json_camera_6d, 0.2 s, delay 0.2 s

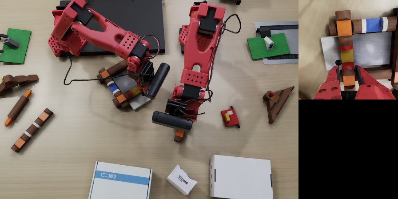R -18 -37 675, -1 37 93, -49 -81 32, 29. L 90 45 651, 1 36 93, -96 -24 10, 34. Camera 641, -1 -36 -93
{"right": {"position": [-0.018, -0.037, 0.675], "rotation": [-0.872, 0.452, -0.186, -0.489, -0.813, 0.316], "gripper": 0.029}, "left": {"position": [0.090, 0.045, 0.651], "rotation": [-0.266, 0.899, -0.349, -0.964, -0.245, 0.104], "gripper": 0.034}}

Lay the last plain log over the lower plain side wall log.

{"right": {"position": [-0.018, -0.037, 0.675], "rotation": [-0.873, 0.452, -0.186, -0.488, -0.813, 0.316], "gripper": 0.029}, "left": {"position": [0.089, 0.045, 0.653], "rotation": [-0.260, 0.905, -0.338, -0.966, -0.240, 0.102], "gripper": 0.034}}
